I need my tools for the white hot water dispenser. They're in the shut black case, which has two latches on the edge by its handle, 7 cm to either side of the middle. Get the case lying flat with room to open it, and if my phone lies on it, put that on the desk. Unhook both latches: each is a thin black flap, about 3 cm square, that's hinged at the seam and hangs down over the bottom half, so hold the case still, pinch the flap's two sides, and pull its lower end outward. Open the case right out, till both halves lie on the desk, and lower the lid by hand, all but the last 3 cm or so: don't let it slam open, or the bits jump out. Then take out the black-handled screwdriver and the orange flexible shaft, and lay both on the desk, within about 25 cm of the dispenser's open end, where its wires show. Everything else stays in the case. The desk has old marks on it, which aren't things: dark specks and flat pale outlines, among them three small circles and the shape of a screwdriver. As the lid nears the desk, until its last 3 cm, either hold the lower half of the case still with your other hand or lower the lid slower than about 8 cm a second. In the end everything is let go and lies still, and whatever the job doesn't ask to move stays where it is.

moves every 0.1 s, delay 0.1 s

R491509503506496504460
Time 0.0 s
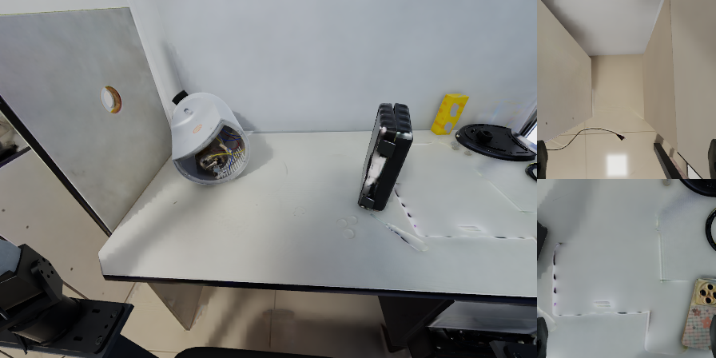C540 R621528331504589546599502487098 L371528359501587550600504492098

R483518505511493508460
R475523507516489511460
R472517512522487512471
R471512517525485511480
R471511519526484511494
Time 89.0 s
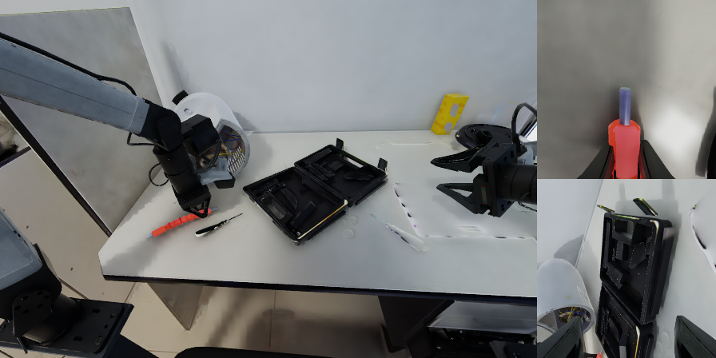C540 R581569333457546577535588468056 L456601341508599506553501415016

L509500509503500497490
L509500508503500497490
L509500508503500497490
L509500508503500497490
L508499507502500497490
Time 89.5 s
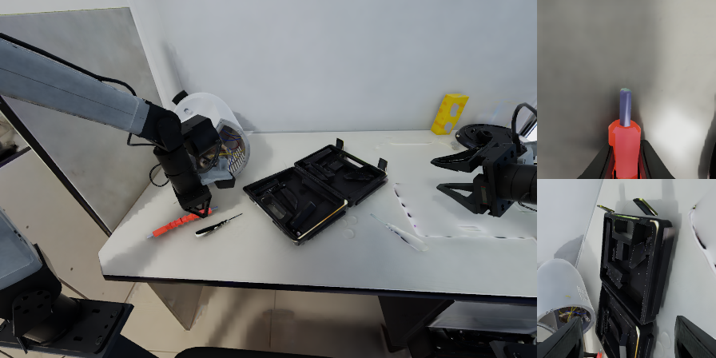C540 R581569333457546577535588468056 L457602342509599507553501415016

L506499505
L505499504
L504499503
L503499503
L503499503
L503499503501500499524
L503499503501500499524
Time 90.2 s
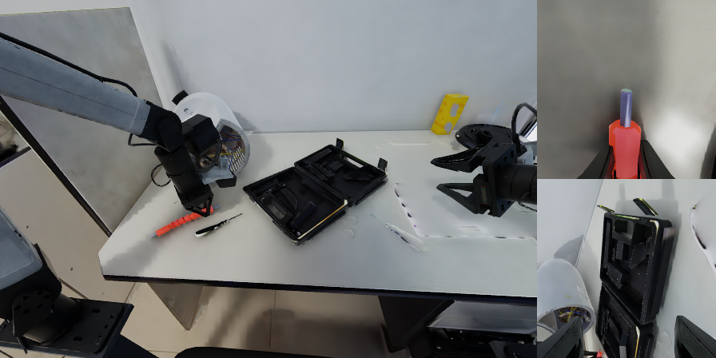C540 R581569333457546577535588468056 L457602343510599508552502415018

L503499502501500499520
L501497501
L500497500
L500497500
L500489501
L501480500
L497460497
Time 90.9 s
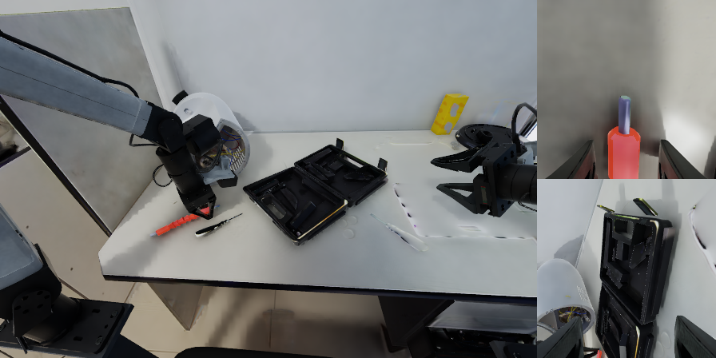C540 R581569333457546577535588468056 L458602343511599508552502415039

L493441493
L481432479500500501500
L470432465
L459440453498500502500
L454447447497500503500
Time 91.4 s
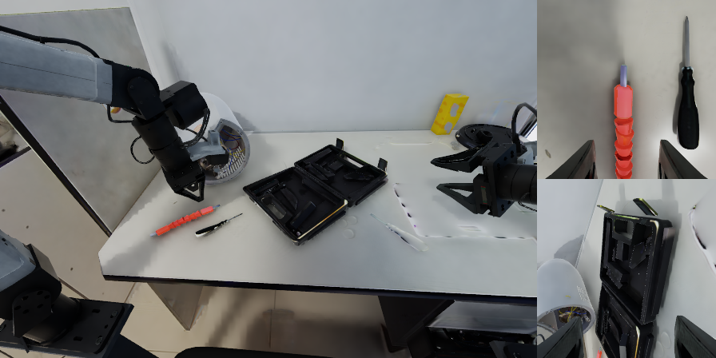C540 R581569333457546577535588468056 L456582341514598512553503415039

L464466459496500503500
L475484471495500504500
L485497483495501504500
L491500489496501503500
L493499492498501502500
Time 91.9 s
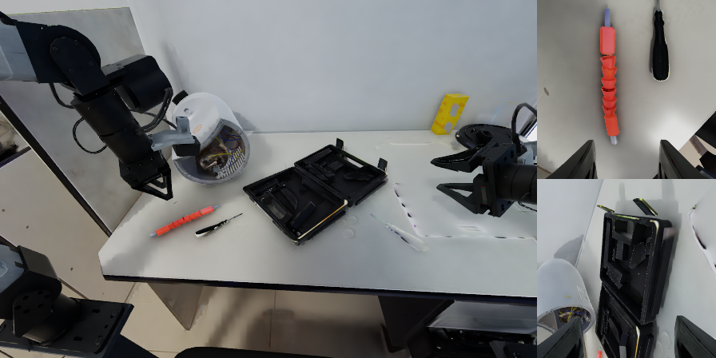C540 R581569333457546577535588468056 L448572331513599511553503415039

L494499493
L495498494
L496498496
L497498498
L498498499
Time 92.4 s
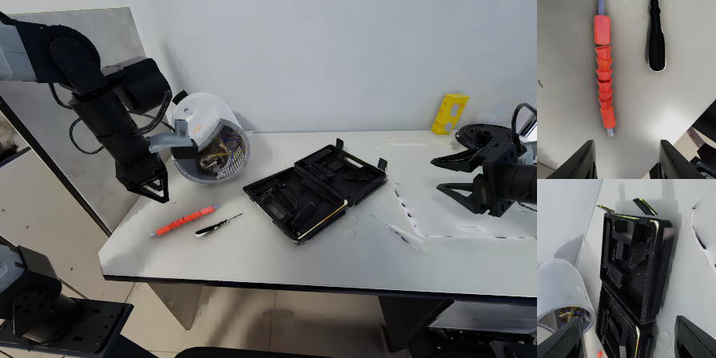C540 R581569333457546577535588468056 L446572329511599509552501415039

hold
hold
hold
hold
hold
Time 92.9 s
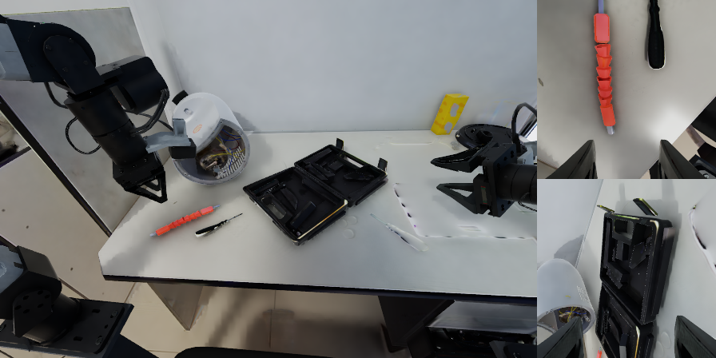C540 R581569333457546577535588468056 L446571329512599509552502415039

hold
hold
hold
hold
hold
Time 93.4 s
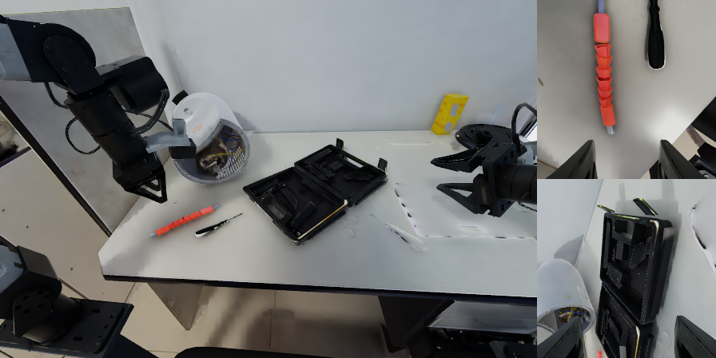C540 R581569333457546577535588468056 L446571329512599509552502415039

hold
hold
hold
hold
hold
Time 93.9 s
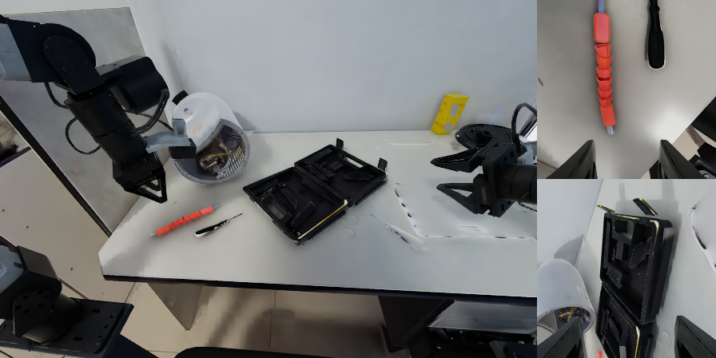C540 R581569333457546577535588468056 L446571329512599509552502415039

done
